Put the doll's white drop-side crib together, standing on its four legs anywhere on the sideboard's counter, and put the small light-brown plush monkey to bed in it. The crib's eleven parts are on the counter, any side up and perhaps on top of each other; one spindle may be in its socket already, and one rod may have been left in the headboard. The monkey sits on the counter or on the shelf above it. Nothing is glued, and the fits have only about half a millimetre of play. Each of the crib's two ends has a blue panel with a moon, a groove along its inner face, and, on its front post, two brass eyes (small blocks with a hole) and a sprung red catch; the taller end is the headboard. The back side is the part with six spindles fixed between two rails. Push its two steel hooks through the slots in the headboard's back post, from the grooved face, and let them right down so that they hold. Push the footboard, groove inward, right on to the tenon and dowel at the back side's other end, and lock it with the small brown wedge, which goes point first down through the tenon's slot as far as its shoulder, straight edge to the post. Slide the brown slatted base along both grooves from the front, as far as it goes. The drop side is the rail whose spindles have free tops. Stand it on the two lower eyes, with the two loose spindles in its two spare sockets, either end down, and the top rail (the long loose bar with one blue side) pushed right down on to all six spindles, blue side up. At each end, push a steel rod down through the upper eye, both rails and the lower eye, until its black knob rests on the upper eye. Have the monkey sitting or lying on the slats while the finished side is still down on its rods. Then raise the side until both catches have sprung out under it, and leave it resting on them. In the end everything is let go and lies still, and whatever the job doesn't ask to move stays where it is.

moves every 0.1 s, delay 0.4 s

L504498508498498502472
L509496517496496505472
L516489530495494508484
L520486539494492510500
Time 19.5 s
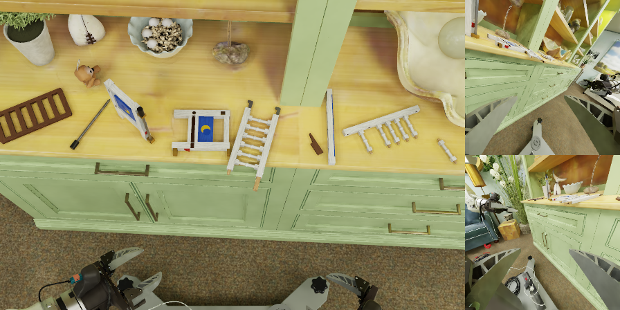C567 R544766288422529556561516577079e613668227 L456761304581521555558457431078e373672241

L525481547494490511500
L528480550493490512500
L531478551492490511500
L533477552493490511500
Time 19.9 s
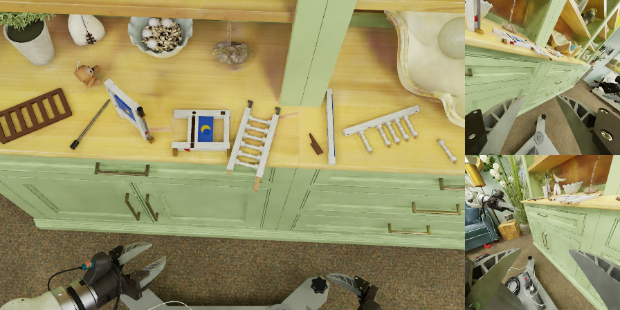C567 R544766288422529556561516577079e613668227 L461761314572536559569458441051e372670242

L535477551493491511500
L537477551493491511500
L537477552493491511500
L537479552492491511500
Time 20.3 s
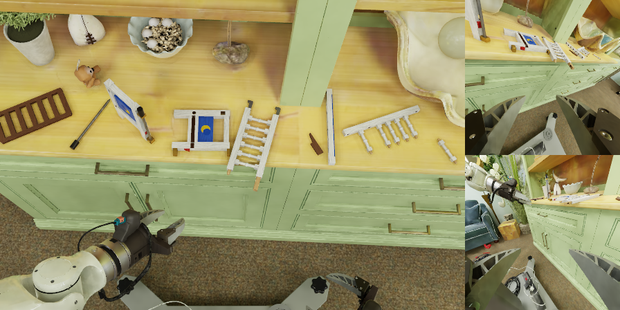C567 R544766288422529556561516577079e613668227 L469757334551558563586467460051e375673251

L537479552492491511500
L537479551492491512500
L533481543494493510500
L530483536495494508500
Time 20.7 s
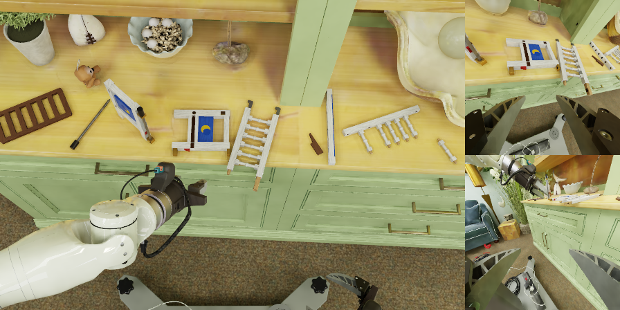C567 R544766288422529556561516577079e613668227 L479752353529575560596481478051e389680272

L521490526496495506500
L517491520497496504500
L511494513498497503500
L509494511499498503500
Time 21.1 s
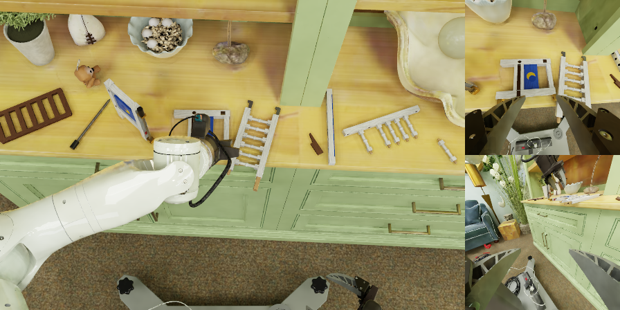C567 R544766288422529556561516577079e613668227 L489747370509584553600495492051e411681292

L505497505
L503498502e503493503
Le500494502
L499499501
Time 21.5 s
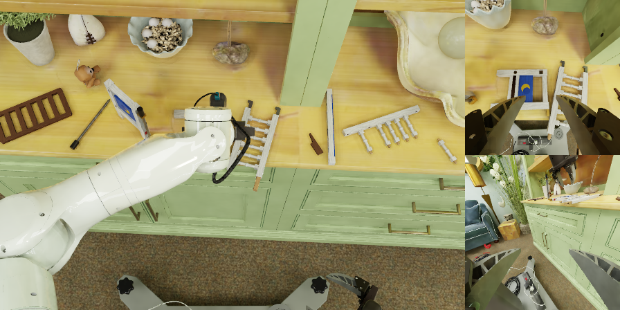C567 R544766288422529556561516577079e613668227 L494744376502586550600500497051e423678298

L499499501
hold
L501509509499500500473
L503518516499499500473
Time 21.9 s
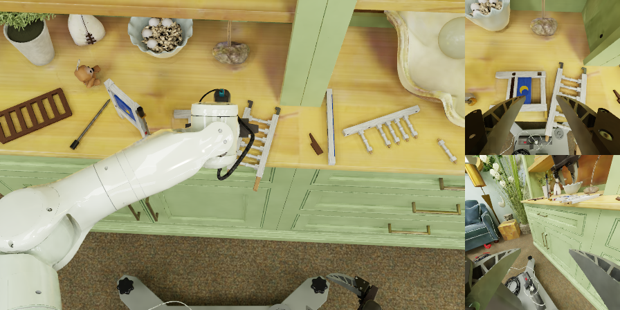C567 R544766288422529556561516577079e613668227 L495744377501586550600500497051e425677299

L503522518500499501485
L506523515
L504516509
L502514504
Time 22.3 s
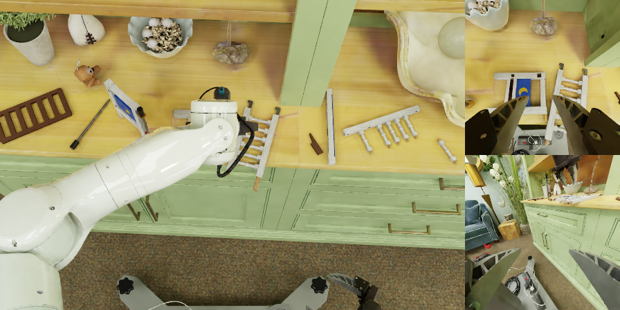C567 R544766288422529556561516577079e613668227 L495747381501587550600500498026e427677299

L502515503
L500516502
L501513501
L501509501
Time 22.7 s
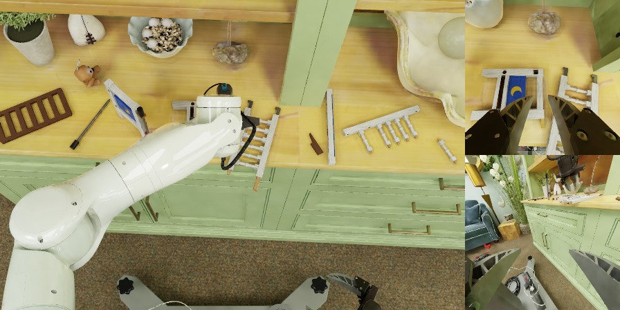C567 R544766288422529556561516577079e613668227 L496753385501586550600500498024e433679300

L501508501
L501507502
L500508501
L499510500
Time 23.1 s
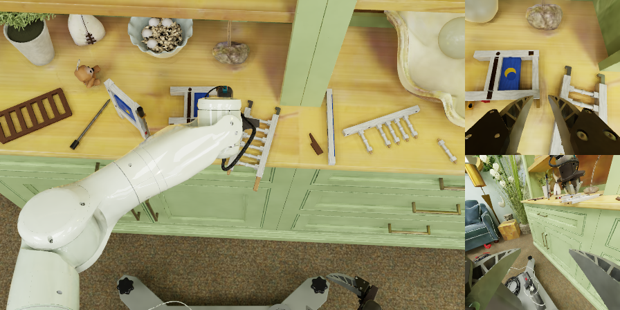C567 R544766288422529556561516577079e613668227 L496758386501587550600500498024e435680299

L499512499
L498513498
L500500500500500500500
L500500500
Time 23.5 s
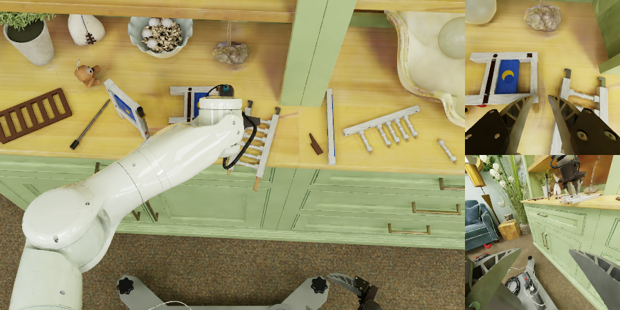C567 R544766288422529556561516577079e613668227 L497758389501586551600500498024e436680300

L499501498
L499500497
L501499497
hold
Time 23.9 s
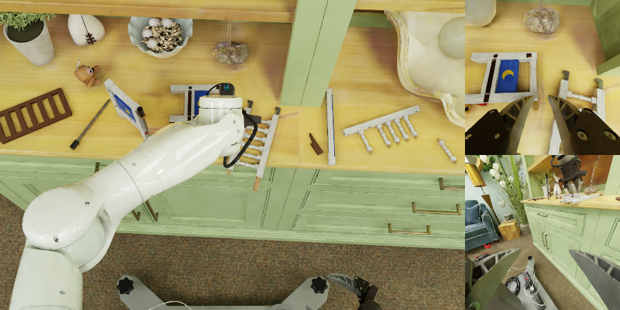C567 R544766288422529556561516577079e613668227 L497757389502586551600499498024e436680300

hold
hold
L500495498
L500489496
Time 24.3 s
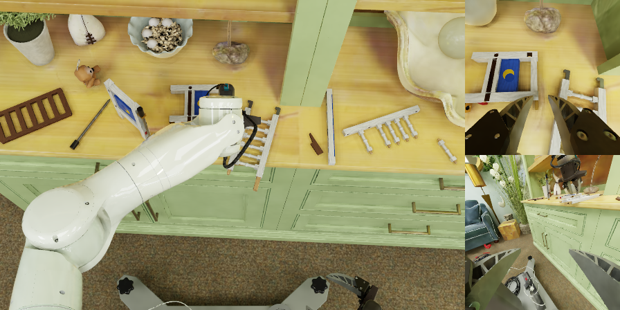C567 R544766288422529556561516577079e613668227 L497757388501586551600500497024e436680300

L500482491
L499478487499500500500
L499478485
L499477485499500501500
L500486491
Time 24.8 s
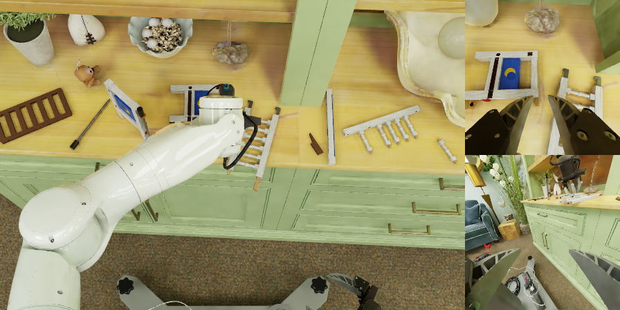C567 R544766288422529556561516577079e613668227 L497754386501586551600500498024e434679300

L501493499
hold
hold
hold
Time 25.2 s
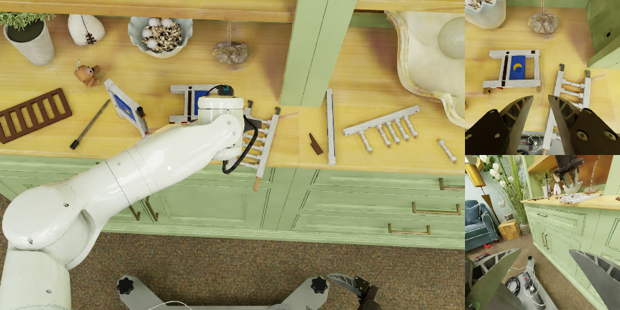C567 R544766288422529556561516577079e613668227 L497746380500587549600501498024e430677300

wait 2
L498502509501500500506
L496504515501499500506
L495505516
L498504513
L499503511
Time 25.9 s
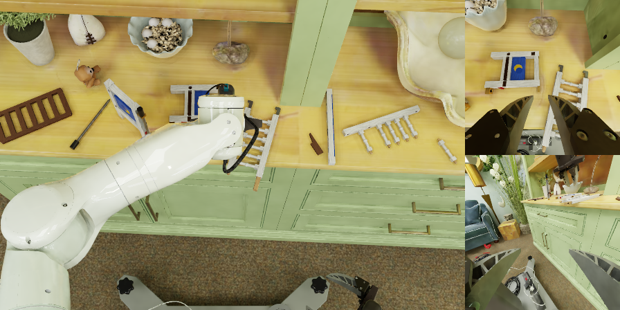C567 R544766288422529556561516577079e613668227 L496746381500587549600501498026e431677300

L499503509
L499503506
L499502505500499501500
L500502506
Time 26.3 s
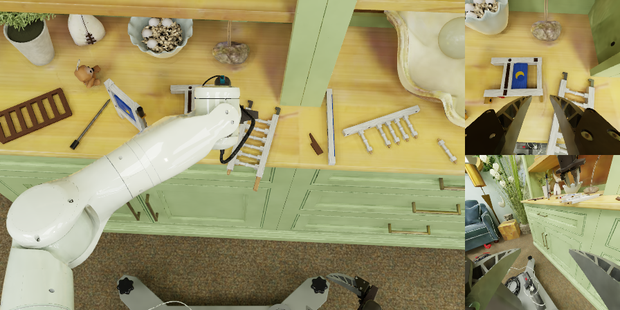C567 R544766288422529556561516577079e613668227 L494748387500587550600501499030e433676300

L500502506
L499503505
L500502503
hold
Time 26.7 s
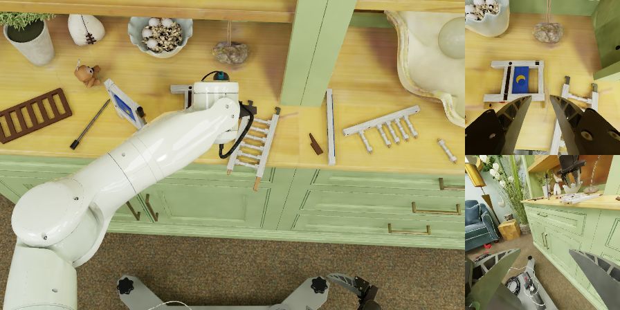C567 R544766288422529556561516577079e613668227 L494748390499587550600501500030e434676301

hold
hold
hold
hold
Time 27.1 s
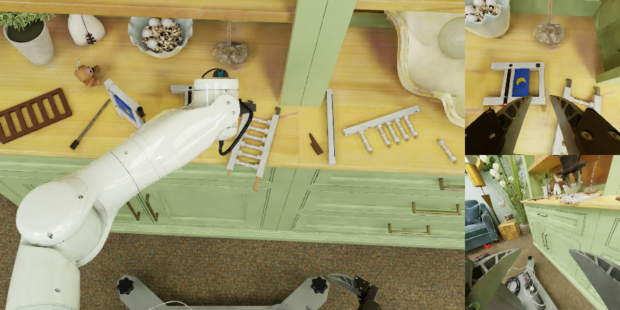C567 R544766288422529556561516577079e613668227 L494749391499587550600501500030e436676301

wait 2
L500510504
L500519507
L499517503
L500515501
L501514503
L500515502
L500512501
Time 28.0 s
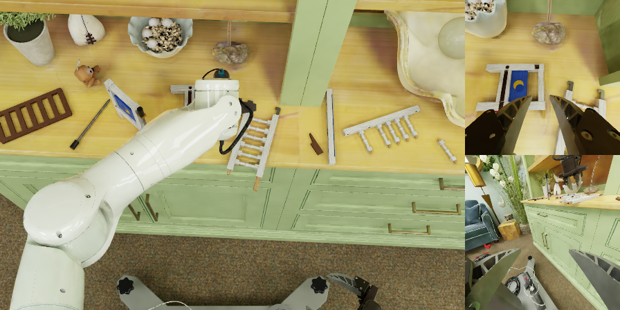C567 R544766288422529556561516577079e613668227 L494753393499587550600502500030e439677301

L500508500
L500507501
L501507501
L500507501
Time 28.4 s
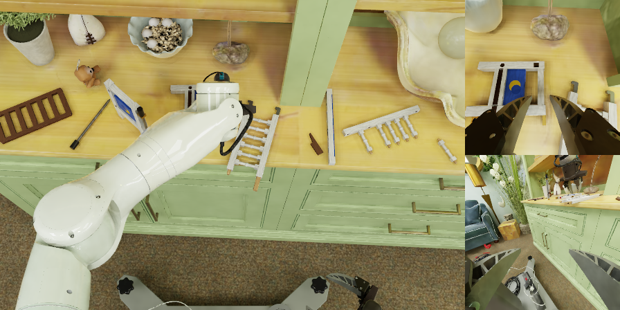C567 R544766288422529556561516577079e613668227 L494757395499586550600501500030e441678300

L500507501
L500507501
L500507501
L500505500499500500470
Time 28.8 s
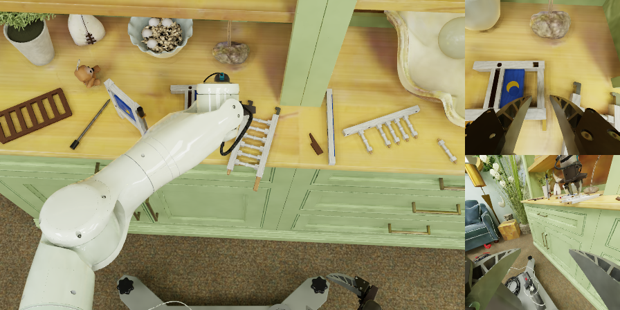C567 R544766288422529556561516577079e613668227 L494759396499587550600502500030e443678300

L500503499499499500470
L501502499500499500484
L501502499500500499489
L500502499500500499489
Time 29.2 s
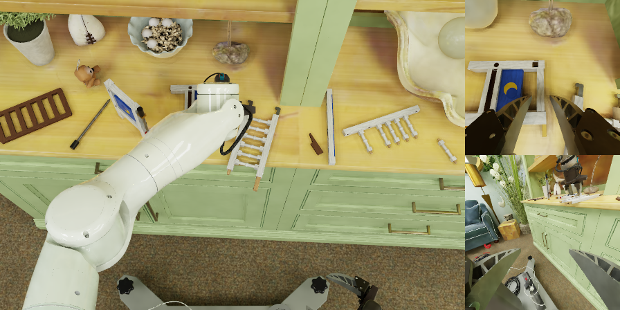C567 R544766288422529556561516577079e613668227 L494761397499587550600502500016e445679300

L500502499499500500489
L500502499
hold
L499502499
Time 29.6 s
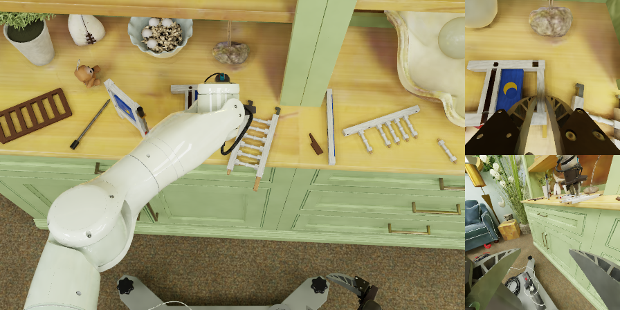C567 R544766288422529556561516577079e613668227 L494761397499587550600501500012e445679300

L499502499
L499502499
L500501499
hold
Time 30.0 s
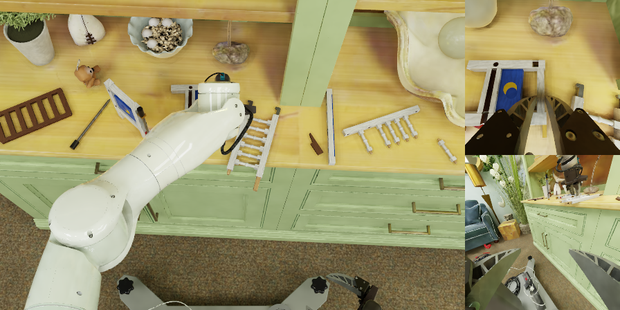C567 R544766288422529556561516577079e613668227 L494761397499587550600501500012e445678300

hold
L499501499
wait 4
L500492499
L501482499
L508474497501500495490
L516470497502500491490
L525468490502500486490
L534464485502500481490
L541462480501500477490
L542463479501500476490
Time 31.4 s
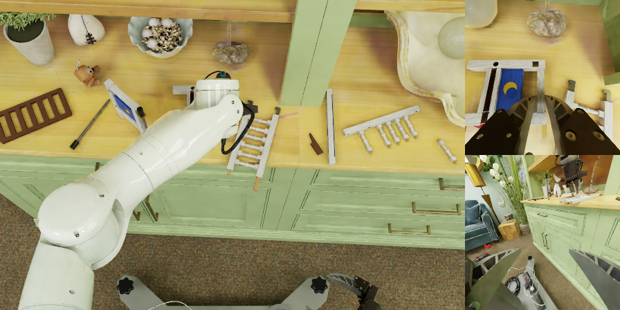C567 R544766288422529556561516577079e613668227 L497755393504588548600496500012e440678300

L546462479501501475490
L546463478500501475490
L546463479500500474490
L546464479501500473490
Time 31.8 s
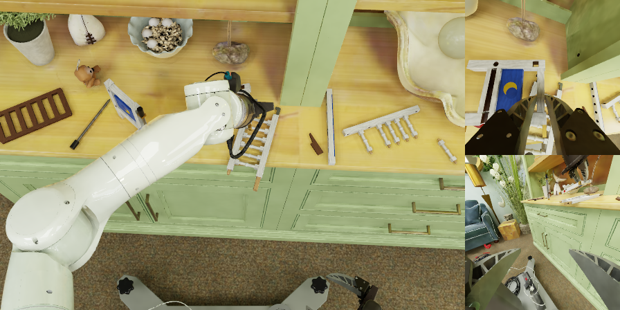C567 R544766288422529556561516577079e613668227 L513742385530582548594466499012e430680299

L542469481501501473490
L538474483500501473490
L529481489499500472490
L523485492499500472490
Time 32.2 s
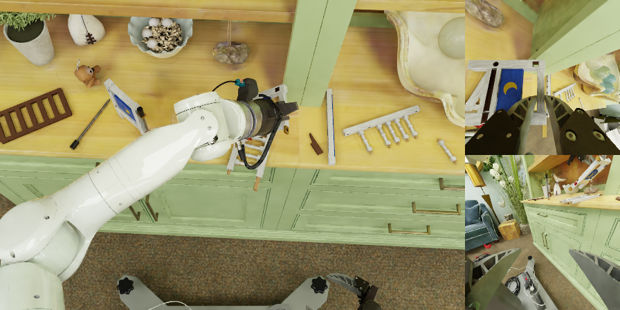C567 R544766288422529556561516577079e613668227 L533728375559566547575434499012e424687294

L509496500499499474490
L501502505500499475490
L491511510500499478490
L486514513499500481490
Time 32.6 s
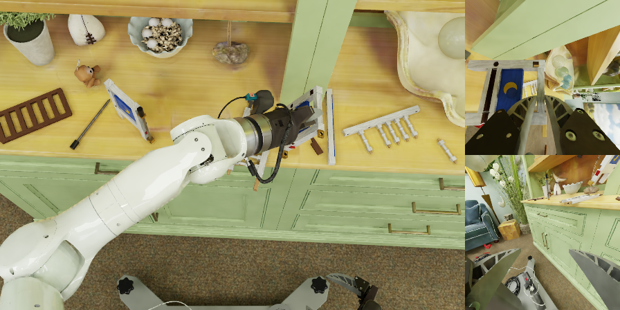C567 R544766288422529556561516577079e613668227 L547719368581537545543410498012e423696288

L485515514500499486490
L487512513500499490490
L495510507500499495490
L499508505
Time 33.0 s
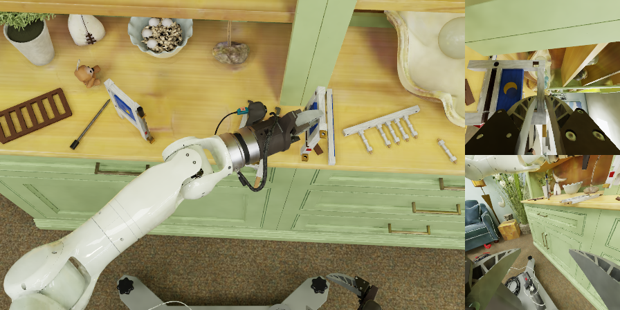C567 R544766288422529556561516577079e613668227 L544722371590509543511401499012e424704282

L502502501
L502499501
L502497501
L502496501
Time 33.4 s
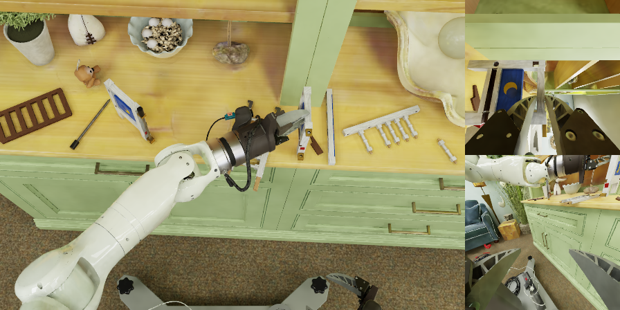C567 R544766288422529556561516577079e613668227 L541727374589502545502400500012e427706281

L502496501
L502496501
L502497501
L501497502
L500498501
hold
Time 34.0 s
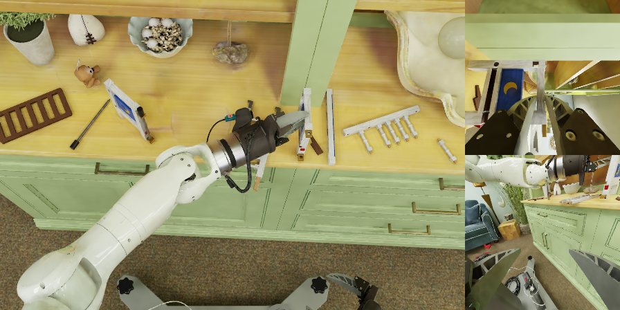C567 R544766288422529556561516577079e613668227 L541728374589502545502400500012e427706281

hold
hold
L500502500
L499505500500501500490
